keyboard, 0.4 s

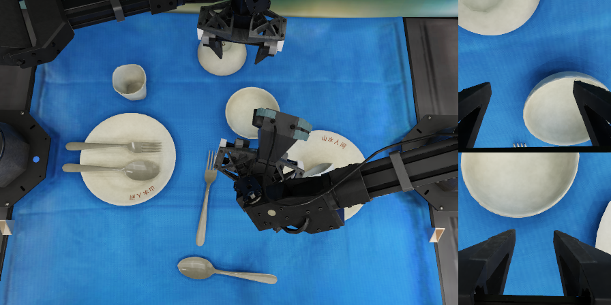R 65 596 156, 7 77 63, 96 11 -25, 30. L 32 559 340, 1 100 1, 99 -1 -15, 66. Camera 678, 2 97 24, 100 -2 0

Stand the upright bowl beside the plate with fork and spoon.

R> d20 r7 w15 k12 e3 j10 z8 L> a25 r18 w3 q1
